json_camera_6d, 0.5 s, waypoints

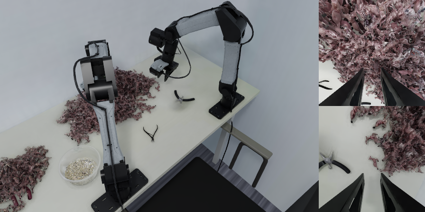R 16 -140 1129, -21 76 61, -83 -47 30, 36. L -232 -49 1054, 0 71 71, -32 -67 67, 37. Camera 787, 0 -69 -72
{"right": {"position": [0.016, -0.140, 1.129], "rotation": [-0.511, 0.444, -0.736, -0.833, -0.468, 0.296], "gripper": 0.036}, "left": {"position": [-0.232, -0.049, 1.054], "rotation": [-0.947, 0.227, -0.228, -0.322, -0.669, 0.670], "gripper": 0.037}}

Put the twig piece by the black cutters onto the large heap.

{"right": {"position": [0.016, -0.140, 1.129], "rotation": [-0.514, 0.443, -0.734, -0.831, -0.470, 0.297], "gripper": 0.037}, "left": {"position": [-0.232, -0.040, 1.069], "rotation": [-0.937, 0.252, -0.242, -0.349, -0.672, 0.653], "gripper": 0.038}}
